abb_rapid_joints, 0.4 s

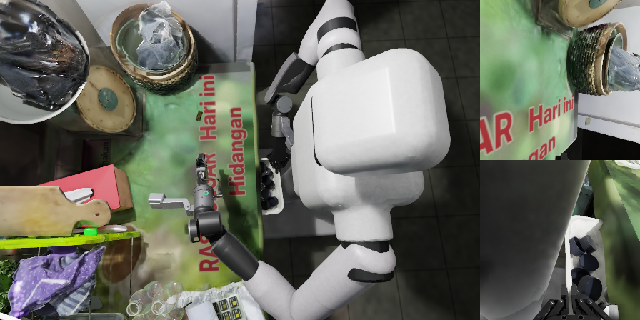R joints -27 50 -43 -99 -15 -25 22, 79 -36 -45, 4 87 -49, 98 6 19, 3. L joints -23 33 45 -106 -135 38 41, 347 -63 146, 8 -84 -53, 5 -53 85, 0. Camera 234 142 1041, -1 -21 -98, -100 5 0
T_ROB_R: MoveAbsJ [-27.0,50.0,-42.9,-99.5,-14.8,-24.8,21.7], vmax, fine, tool0;
T_ROB_R: g_MoveTo 3.0;
T_ROB_L: MoveAbsJ [-23.1,33.3,44.8,-105.6,-135.4,38.3,40.7], vmax, fine, tool0;
T_ROB_L: g_MoveTo 0.0;

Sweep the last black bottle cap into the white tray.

T_ROB_R: MoveAbsJ [-31.0,51.3,-41.9,-100.1,-14.9,-24.6,15.7], vmax, fine, tool0;
T_ROB_R: g_MoveTo 0.0;
T_ROB_L: MoveAbsJ [-23.1,33.2,44.6,-105.5,-135.4,38.4,40.7], vmax, fine, tool0;
